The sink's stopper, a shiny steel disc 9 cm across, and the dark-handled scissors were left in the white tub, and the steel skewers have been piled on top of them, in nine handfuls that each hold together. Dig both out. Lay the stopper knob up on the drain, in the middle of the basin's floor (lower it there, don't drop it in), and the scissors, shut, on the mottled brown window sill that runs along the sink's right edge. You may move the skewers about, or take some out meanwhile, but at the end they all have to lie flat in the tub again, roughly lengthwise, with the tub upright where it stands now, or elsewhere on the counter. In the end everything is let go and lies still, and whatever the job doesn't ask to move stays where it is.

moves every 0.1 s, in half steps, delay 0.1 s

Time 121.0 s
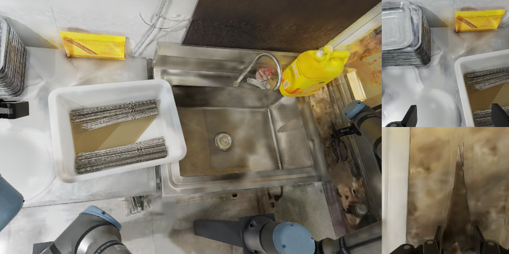C565 R749734344500600500598500521039 L433640302494588546599501511087

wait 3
R498502500
R498504500
R498506500
R496508498
R496508498
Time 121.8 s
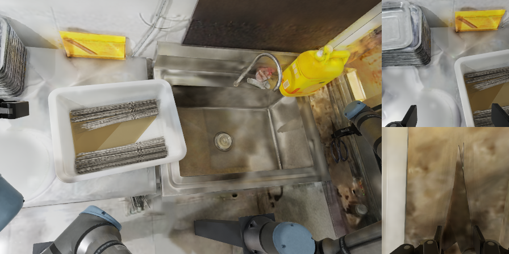C565 R749734344500600500598500520039 L433640302494588546599501511087

R496510498
R496508500
R498510500
R498510500
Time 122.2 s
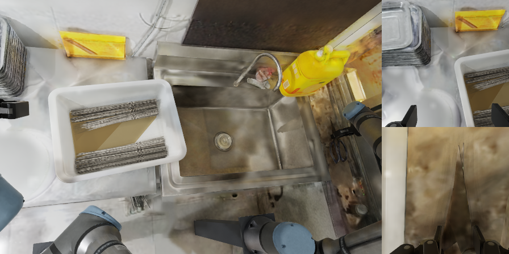C565 R749735344500600500598500520039 L433640302494588546599501511087

R496510500
R496510500
R496510500
R496510500
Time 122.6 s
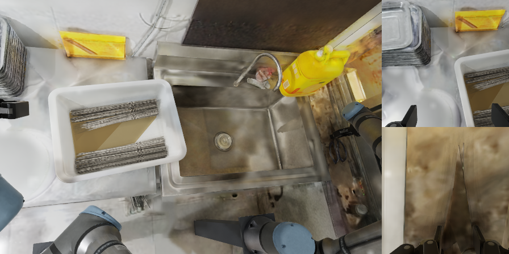C565 R749736344500600500598500520039 L433640302494588546599501511087

R496508500
R496508500
R498508500
R498510502
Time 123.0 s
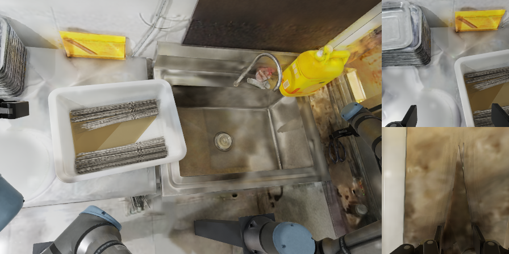C565 R748737344500600500598500520039 L433640302494588546599501511087

R498510502
R498510500
R498510500
R498510500
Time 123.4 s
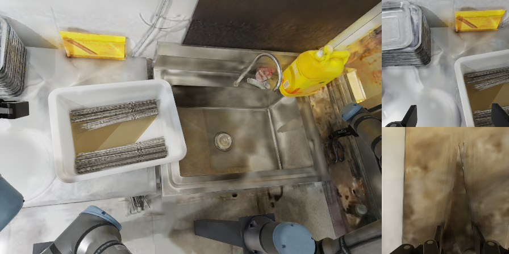C565 R748738344500600500598500520039 L433640302494588546599501511087

R498510500
R498510500
R496510500
R496510500
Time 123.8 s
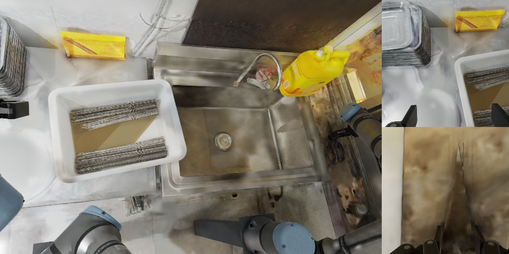C565 R748739344500600500598500520039 L433640302494588546599501511087

R496510500
R498510500
R498510500
R498510500
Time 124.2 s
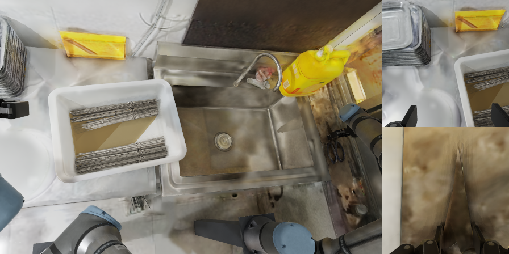C565 R748740344500600500598500520039 L433640302494588546599501511087

R498510500
R500500500
hold
R500498500
R498496498
hold
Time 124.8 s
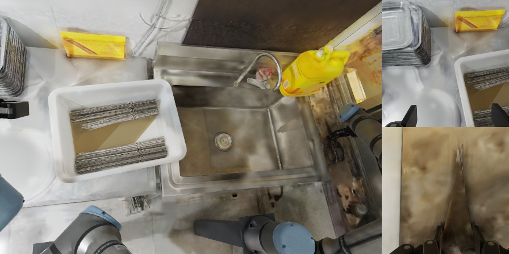C565 R748740344500600500598500520039 L433640302494588546599501511087

R498496500500500500520
R500496500500500500520
R500496500500500500520
R500496500500500500520
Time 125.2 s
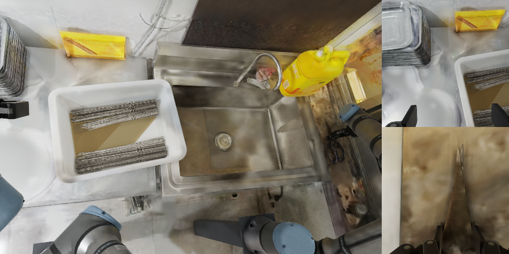C565 R748740344500600500598500520051 L433640302494588546599501511087

R496454498500500500516
R493410493
R478378478
R462360462
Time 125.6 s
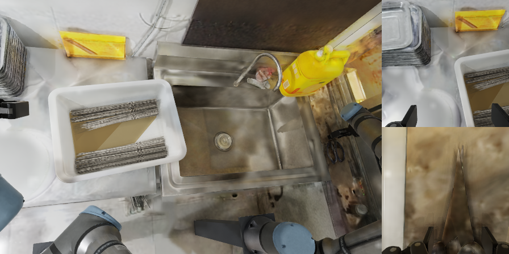C565 R748734343500600500598500520059 L433640302494588546599501511087

R447354446
R436352435
R431354428
R427354424
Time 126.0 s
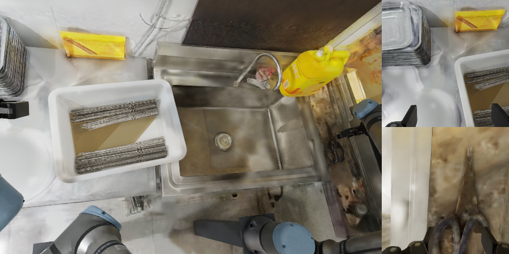C565 R741713336500600500598500520059 L433640302494588546599501511087

R444390442
R460426460
R476460475
R487482489
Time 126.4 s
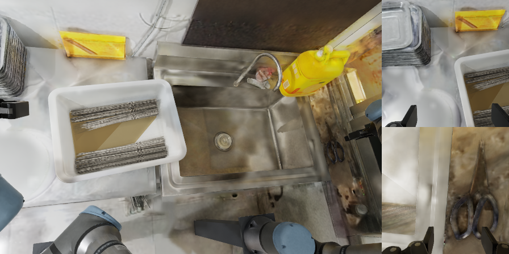C565 R736703330500600500598500520059 L433640302494588546599501511087

R495492493
R496498498
hold
R500504502
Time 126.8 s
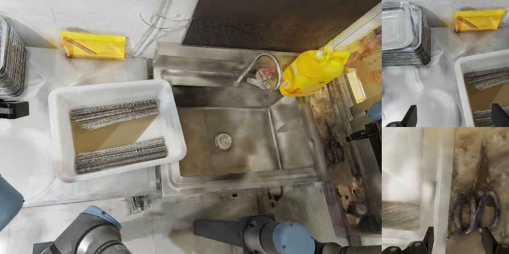C565 R735702329500600500598500520059 L433640302494588546599501511087

R502504502
R502504502
R502504502
R502504502
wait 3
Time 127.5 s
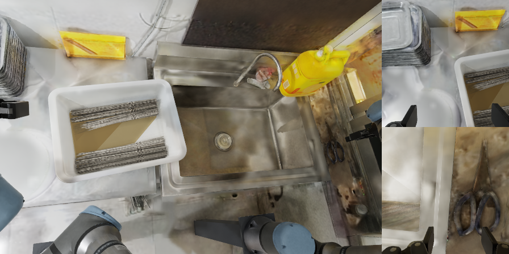C565 R735702330500600500598500520059 L433640302494588546599501511087

hold
hold
hold
hold
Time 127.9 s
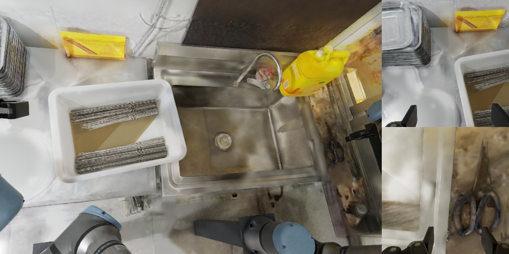C565 R735702330500600500598500520059 L433640302494588546599501511087

hold
hold
hold
hold
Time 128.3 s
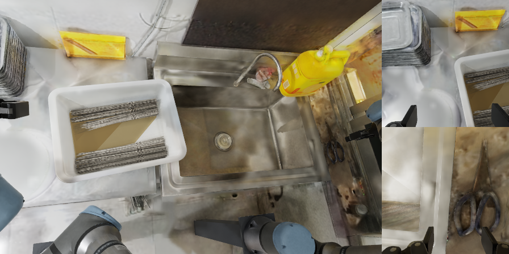C565 R735702330500600500598500520059 L433640302494588546599501511087

hold
hold
hold
hold
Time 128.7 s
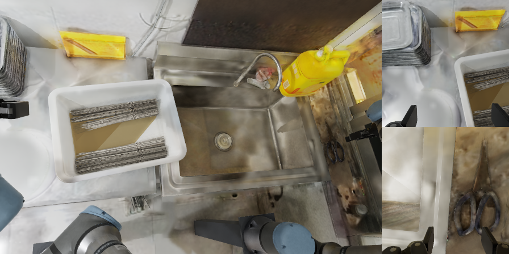C565 R735702330500600500598500520059 L433640302494588546599501511087

done
